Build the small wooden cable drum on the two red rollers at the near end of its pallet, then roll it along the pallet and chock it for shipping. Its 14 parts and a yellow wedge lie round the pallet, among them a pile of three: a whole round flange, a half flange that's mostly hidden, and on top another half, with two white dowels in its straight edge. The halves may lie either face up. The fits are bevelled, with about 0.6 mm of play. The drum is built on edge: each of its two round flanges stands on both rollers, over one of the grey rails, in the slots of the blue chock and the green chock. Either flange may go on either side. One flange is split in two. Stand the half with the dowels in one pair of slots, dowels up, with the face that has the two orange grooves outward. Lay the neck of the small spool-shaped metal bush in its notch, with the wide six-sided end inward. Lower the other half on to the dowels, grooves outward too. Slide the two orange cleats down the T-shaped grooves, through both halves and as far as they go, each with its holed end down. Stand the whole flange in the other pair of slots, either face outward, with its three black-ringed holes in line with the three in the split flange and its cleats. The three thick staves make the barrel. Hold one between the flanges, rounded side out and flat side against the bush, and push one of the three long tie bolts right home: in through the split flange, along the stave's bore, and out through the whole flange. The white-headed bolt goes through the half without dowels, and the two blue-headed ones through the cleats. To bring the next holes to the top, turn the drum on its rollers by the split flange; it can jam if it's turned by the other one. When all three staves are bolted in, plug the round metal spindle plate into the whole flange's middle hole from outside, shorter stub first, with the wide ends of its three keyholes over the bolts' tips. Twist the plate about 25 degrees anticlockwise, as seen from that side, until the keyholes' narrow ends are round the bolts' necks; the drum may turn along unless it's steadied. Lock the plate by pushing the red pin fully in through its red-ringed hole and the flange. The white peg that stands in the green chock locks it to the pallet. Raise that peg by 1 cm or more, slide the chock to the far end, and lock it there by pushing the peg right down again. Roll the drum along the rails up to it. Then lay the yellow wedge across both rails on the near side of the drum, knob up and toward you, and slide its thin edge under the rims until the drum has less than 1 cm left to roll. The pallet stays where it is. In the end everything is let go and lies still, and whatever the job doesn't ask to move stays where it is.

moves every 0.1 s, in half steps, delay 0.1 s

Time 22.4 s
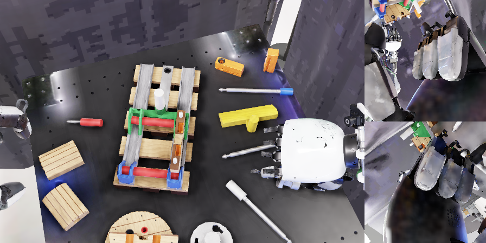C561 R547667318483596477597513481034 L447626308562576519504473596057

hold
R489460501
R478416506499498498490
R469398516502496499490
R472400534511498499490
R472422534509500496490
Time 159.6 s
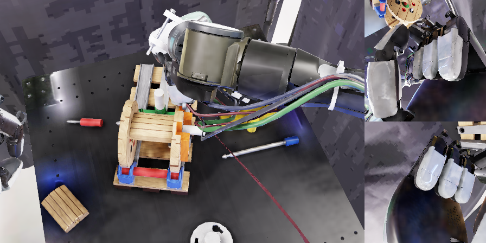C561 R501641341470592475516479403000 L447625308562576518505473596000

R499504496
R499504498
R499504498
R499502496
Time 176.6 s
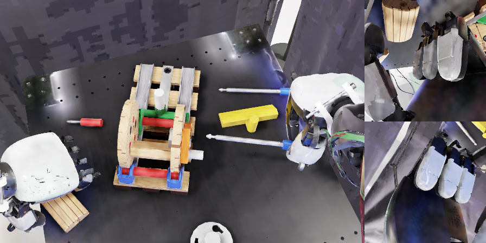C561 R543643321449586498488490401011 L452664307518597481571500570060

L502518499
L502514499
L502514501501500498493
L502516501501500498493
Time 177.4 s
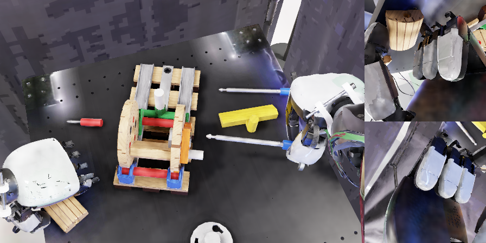C561 R543643321449586498488490401011 L451667307518597482571500570045

L506504500500500500460
L507504498498500499460
L506504500498502499460
L506504500
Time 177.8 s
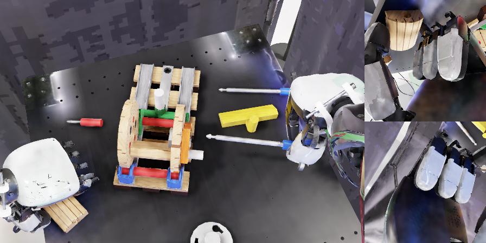C561 R543643321449586498488490401011 L451667307519597482571500570045

L504504499
L505502497
L504502499
L504502499
L504502499
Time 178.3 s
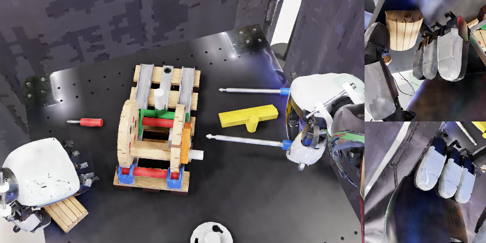C561 R543643321449586498488490401011 L451667307519597482571500570045

L502502499
L502502499
L502502499
L502502499
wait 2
L502502499
L508458502507492498490
L511414507514484495490
L511382511521478491490
L496372515525470492490
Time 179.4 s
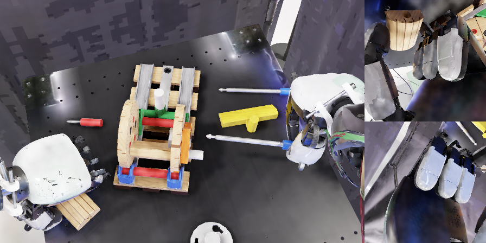C561 R543643321449586498488490401011 L459657307523597488568493573045

L497378518522466494490
L513384520523466492490
L532396527522466489490
L546408529516466486490
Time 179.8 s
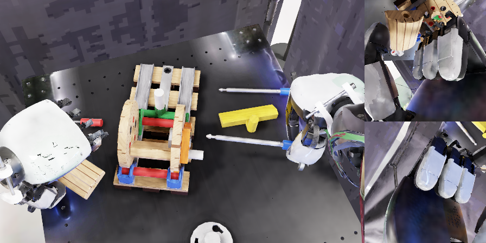C561 R543643321449586498488490401011 L464637312528596507551479583045

L549434532510468488490
L551456533503472490490
L549470532500476492490
L554482531495478495490
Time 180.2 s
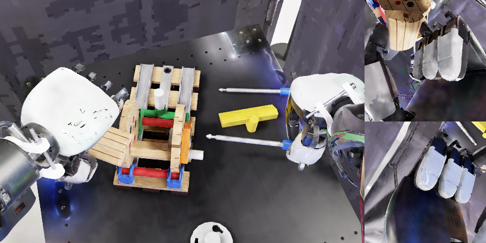C561 R543643321449586498488490401011 L474628319532594516534473590045

L548494528493478496490
L541500524492480498490
L528498520496486501490
L518500517494484500490
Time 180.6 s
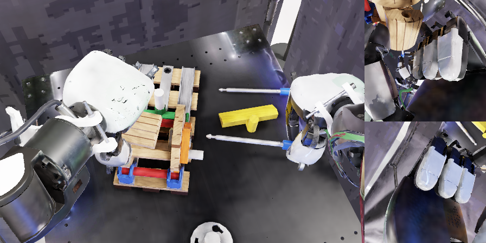C561 R543643321449586498488490401011 L484628323531594515523477595045

L513502514492480500490
L509504513492480500490
L507502512494484500490
L499500510496488501490
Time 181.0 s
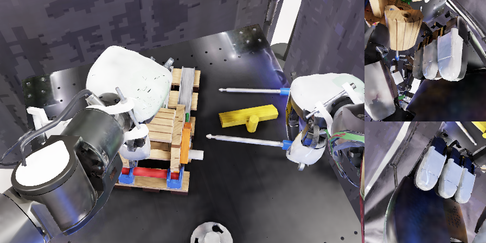C561 R543643321449586498488490401011 L488630325529595513514483598045

L492502508498492499490
L488508507
L483512508
L481510507
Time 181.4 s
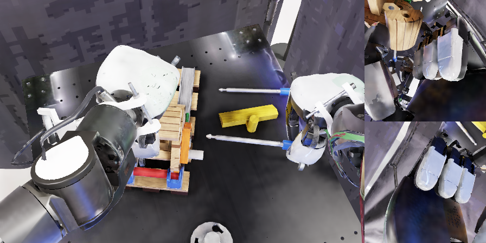C561 R543643321449586498488490401011 L489632325529595512511484598045

L482502505
L482498503
L482496503
L482496503
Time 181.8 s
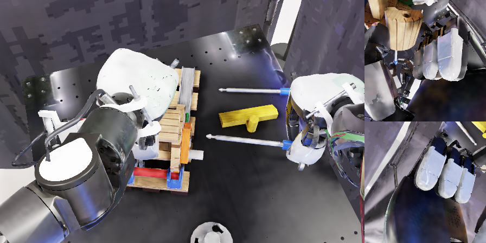C561 R543643321449586498488490401011 L489633325528595512511484598045

L482496503
L484496504
L489498503
L496498501
